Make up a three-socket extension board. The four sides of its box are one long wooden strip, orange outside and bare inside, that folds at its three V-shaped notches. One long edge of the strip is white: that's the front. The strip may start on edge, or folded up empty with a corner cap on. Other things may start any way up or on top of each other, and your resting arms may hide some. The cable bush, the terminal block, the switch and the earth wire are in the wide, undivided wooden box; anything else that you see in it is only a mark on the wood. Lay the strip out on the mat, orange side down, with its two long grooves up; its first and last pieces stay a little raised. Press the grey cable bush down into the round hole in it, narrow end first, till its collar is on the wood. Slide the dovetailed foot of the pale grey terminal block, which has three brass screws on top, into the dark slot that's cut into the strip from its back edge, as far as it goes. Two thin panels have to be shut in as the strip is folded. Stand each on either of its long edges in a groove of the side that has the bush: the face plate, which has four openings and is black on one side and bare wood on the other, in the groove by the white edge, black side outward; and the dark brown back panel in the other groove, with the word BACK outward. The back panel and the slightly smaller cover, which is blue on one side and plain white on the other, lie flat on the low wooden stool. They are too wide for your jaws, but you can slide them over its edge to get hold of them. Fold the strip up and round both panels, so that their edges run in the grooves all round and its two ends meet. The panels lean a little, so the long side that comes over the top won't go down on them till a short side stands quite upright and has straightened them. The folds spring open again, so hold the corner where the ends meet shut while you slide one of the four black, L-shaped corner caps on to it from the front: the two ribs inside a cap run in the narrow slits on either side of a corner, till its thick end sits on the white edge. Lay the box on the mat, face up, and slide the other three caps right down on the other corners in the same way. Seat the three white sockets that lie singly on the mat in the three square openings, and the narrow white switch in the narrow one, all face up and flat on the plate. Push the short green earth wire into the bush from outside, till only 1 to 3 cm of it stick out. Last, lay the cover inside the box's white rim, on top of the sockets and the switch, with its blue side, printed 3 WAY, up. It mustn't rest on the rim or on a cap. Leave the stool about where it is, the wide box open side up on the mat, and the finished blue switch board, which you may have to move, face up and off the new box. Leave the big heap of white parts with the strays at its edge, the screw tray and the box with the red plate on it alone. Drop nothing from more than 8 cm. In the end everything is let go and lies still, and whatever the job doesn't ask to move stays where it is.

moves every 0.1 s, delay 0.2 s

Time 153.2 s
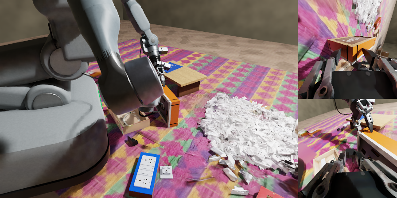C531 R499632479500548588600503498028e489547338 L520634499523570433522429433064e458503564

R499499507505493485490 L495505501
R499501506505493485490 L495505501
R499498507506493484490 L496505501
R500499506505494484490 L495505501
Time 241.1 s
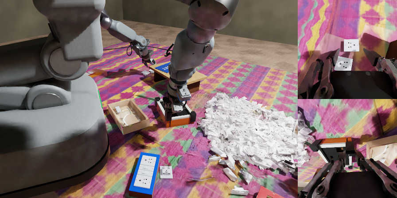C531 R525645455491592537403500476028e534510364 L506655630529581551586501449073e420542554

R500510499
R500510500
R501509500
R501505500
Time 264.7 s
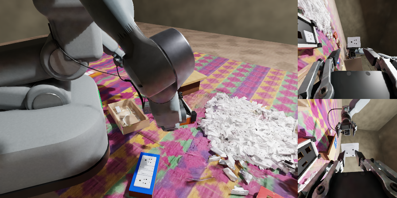C531 R515599466498494600484401494031e502534334 L505602481559497419484402492070e395544548

R502499501 L509495493
L510494493
L510494495e507500503
L509494495e508499504
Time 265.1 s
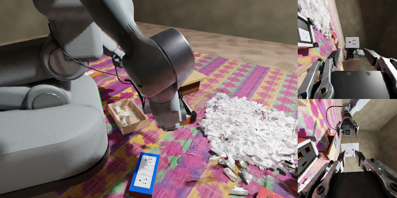C531 R515599466498494600484402494031e502534334 L506602478560497420484402493070e394544547

L507496494
L508496494
L507495496
L505495499
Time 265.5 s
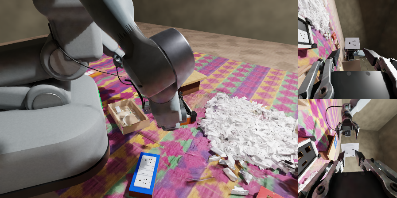C531 R515599466498494600484402494031e502534334 L508602476560497420484402493070e396544547

L504496500
L504496500
L504496500
L504496500
L503497500
L502498500
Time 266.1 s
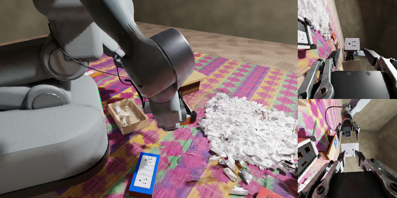C531 R515599466498494600484402494031e502534334 L509601475560496420484402493070e396545547

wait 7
L505498494499500500507
L509497490499499500507
L507498491499499500505
L505499493
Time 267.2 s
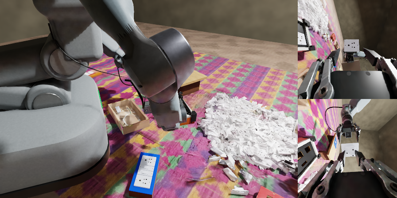C531 R515599466498494600484402494031e502534334 L511600474561495421483402493073e397546546

L505500493
L505499493
L503500495
L503500495
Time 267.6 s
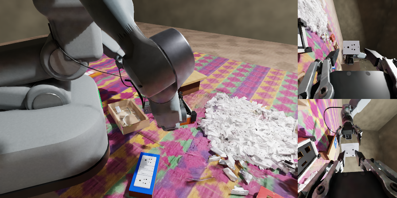C531 R515599466498494600484402494031e502534334 L514599470561494421483402494076e398548545

L503500494e506500502
L504500493e507500502
L503501494
L501501497500500500460
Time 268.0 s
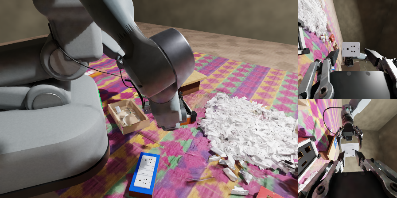C531 R515599466498494600484402494031e502534334 L515599469561494421483402494076e399548544

L499501498500500500460
L499502499500500500460
L498501499500500500460
L498501499500501500460
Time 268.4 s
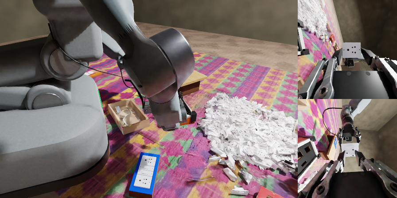C531 R515599466498494600484402494031e502534334 L516599468561494421483402494057e400548545

L498501499500501500460
hold
hold
hold
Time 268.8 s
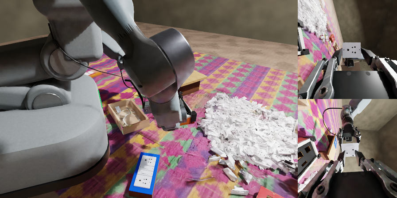C531 R515599466498494600484402494031e502534334 L516599468561494421483402494057e400549544

hold
R500500500500501501514
R500500500500501501514
R500500500500500500512
L502499501
L502499501
L502499501
